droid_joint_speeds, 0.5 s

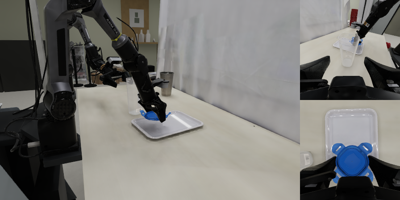R joints 16 97 -43 -17 18 25, 326 -216 56, 37 4 -93, 12 -99 1, 88. L joints -25 98 -23 43 -54 -17, 263 37 137, 45 -81 -38, -87 -49 2, 99. Camera 48 -833 323, 36 88 -29, 93 -38 0

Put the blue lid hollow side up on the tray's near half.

[0.00, 0.00, 0.00, 0.00, 0.00, 0.00, 0.17, 0.10, 0.05, -0.04, 0.19, -0.03, 0.02, 0.00]
